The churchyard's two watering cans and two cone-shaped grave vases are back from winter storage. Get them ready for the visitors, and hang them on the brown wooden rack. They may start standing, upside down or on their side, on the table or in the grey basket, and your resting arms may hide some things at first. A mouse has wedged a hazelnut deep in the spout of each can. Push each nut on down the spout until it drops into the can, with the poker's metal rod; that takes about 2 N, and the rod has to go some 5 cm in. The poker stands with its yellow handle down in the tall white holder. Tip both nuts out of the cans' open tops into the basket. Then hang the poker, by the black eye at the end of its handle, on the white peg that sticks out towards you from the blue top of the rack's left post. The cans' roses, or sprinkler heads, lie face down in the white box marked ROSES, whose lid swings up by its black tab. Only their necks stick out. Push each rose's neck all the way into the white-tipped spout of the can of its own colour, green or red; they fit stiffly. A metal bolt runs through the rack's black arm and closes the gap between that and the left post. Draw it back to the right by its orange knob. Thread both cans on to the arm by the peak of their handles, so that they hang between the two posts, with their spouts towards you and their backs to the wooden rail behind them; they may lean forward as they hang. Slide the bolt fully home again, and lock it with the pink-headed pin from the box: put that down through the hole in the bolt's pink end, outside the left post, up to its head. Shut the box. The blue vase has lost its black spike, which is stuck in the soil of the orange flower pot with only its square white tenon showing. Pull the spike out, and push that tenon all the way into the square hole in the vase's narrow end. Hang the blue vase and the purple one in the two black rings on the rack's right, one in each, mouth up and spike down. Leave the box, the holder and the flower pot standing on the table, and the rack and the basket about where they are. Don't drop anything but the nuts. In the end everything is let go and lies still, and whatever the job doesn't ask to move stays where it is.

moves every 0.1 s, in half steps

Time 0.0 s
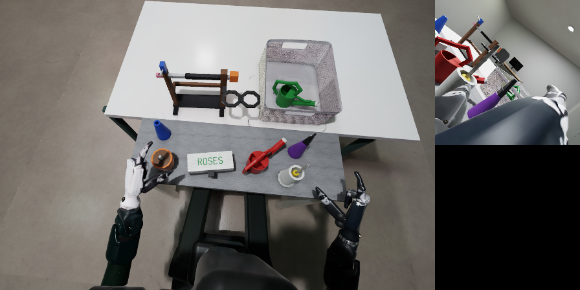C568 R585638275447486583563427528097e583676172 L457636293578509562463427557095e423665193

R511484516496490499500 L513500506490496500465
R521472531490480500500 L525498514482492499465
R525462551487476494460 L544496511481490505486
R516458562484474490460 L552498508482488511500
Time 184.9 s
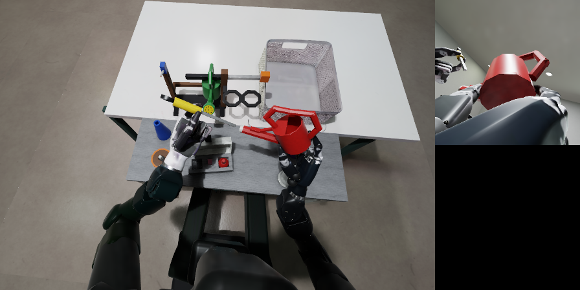C568 R549611296445435552584457534069e579680217 L489592308549415519511528595017e424659249

R499504484495488543490 L498498498
R499504484495488543490 L498498498
R501504484495488541490 L498498498
R501504484495490541490 L498498498
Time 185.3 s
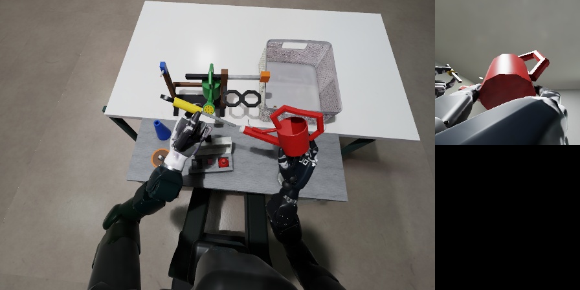C568 R549614295463425555589487543069e568682214 L489592308549415519511528596017e424659249

R502504486496492537490 L496498499
R500504488495492533490
R502504489497492529490 Le505506495
R502502489498494525490 Le507506495
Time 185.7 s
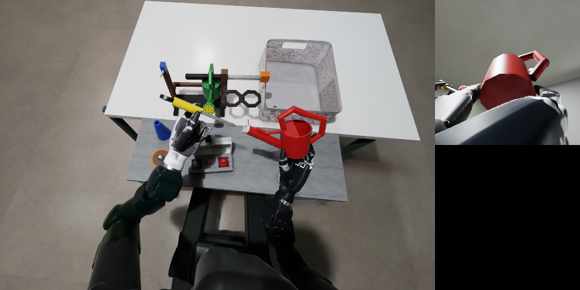C568 R550616294474422556588505547069e561683211 L489592308550415518510527596017e425659249

R501500492500498514490
R499496492503498506490
R499496494
R499496494
R501496494
R501496494
R501496494
R499496494
R499496494
R499494494
R499494494
R501496494
R501496494
R501496494
R501494494
R501494494
R501494494
R501494494
R501494494
R499496496
R499496496
R499496496
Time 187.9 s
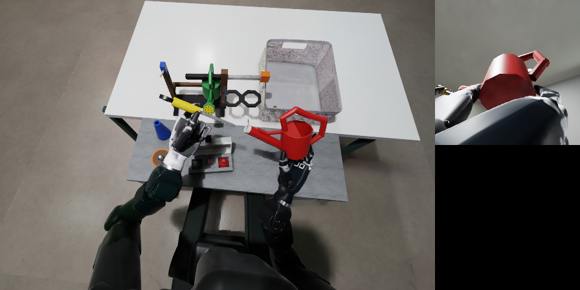C568 R550616293478421557587511548069e559683210 L489592308549415518510527596017e425660248

R499496496
R501498496
R501498496
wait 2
L510496498498504500490
L518494499496506503490
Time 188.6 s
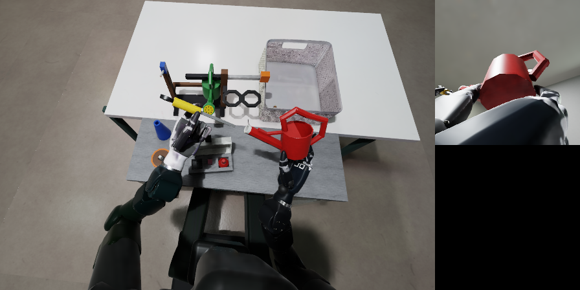C568 R550616293478420556587511549069e559683210 L490592308550415519511528595017e425660249

L522494498496506503490
L518492497
L516494497498504500490
L516494499498504502490
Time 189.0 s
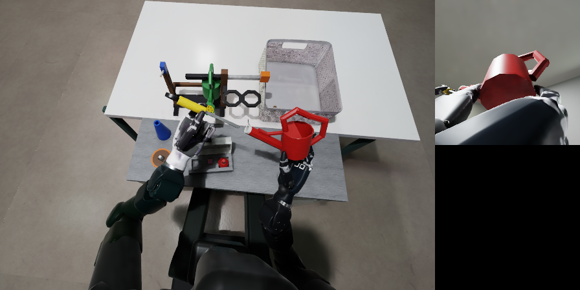C568 R550616293479420556587511549069e559683210 L492591307551416519513529595017e427659251

L518492499498506502490
L518492499498506502490
L512496500
L506496499
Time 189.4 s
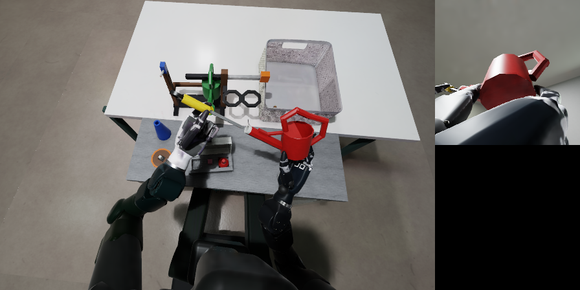C568 R550616293479420556587511549069e559683210 L495590307552417518515530594017e427658253

hold
hold
hold
hold
hold
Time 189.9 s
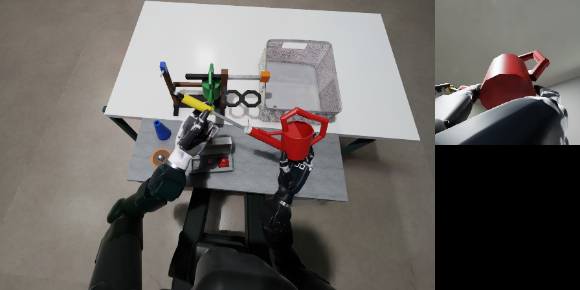C568 R550616293479420556587511549069e559683210 L495590307552417518516530594017e427658254

hold
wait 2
L502498500
L506496499
L504496497
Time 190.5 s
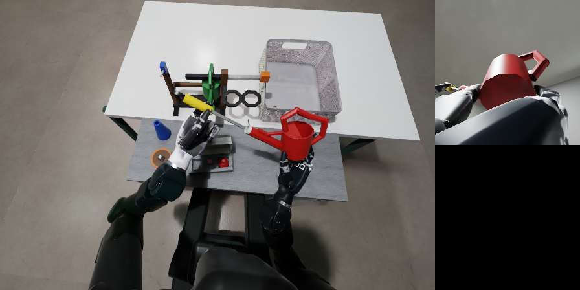C568 R550616293479420556587511549069e559683210 L495590307553417518516531594017e428658254

L502498498
hold
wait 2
L506502499
L512504498
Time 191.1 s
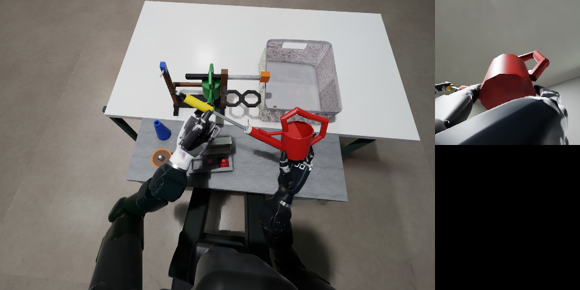C568 R550616293479420556587511549069e559683210 L496590307553417518516530594017e428658254

L514506498
L510504498
L510506498
L510508498
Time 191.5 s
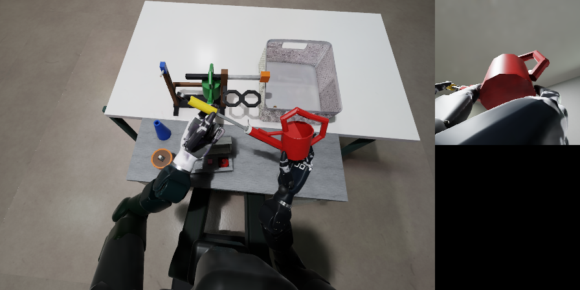C568 R550616293479420556587511549069e559683210 L498591306553417517516530594017e431659254

L512508498
L508506499
L502504500
hold
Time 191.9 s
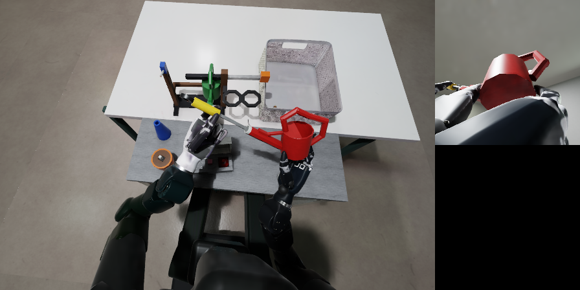C568 R550616293479420556587511549069e559683210 L500591305552417517517530594017e432660254

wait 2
L504504499
L510506498
L514508498
L514510498
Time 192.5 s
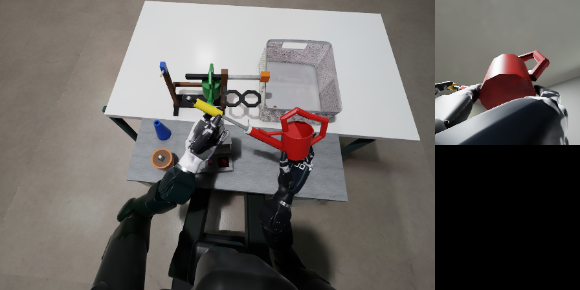C568 R550616293479420556587511549069e559683210 L501592305553417517516529594017e434661254

L513510496
L515508495
L512506496
L512508498
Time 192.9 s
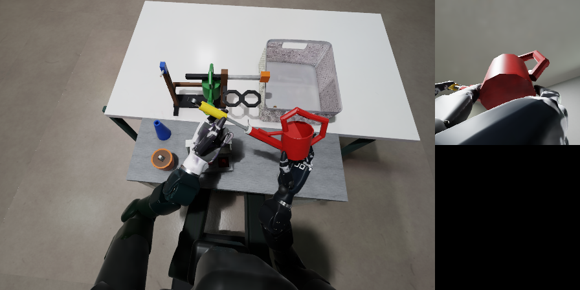C568 R550616293479420556587511549069e559683210 L504593304553417517517529594017e436662253

L512508498
L513510496500500500490
L517510495
L517510495
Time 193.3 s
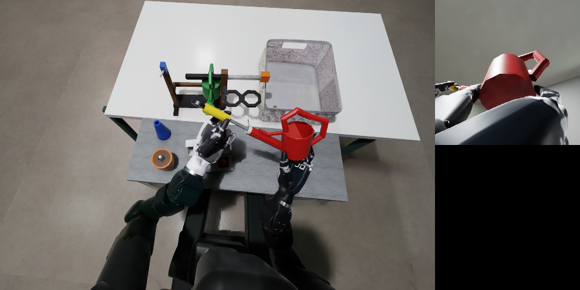C568 R550616293479420556587511548069e559683210 L506594304553417517515529594017e439663252

L515508495
L515506495
L515508495
L513508496
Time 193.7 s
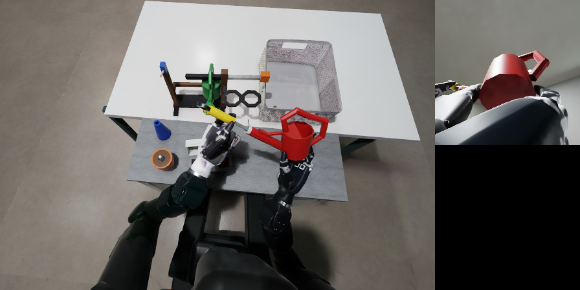C568 R550616293479420556587511548069e559683210 L509596303553417517516529594017e441664251

L508506499
hold
hold
hold
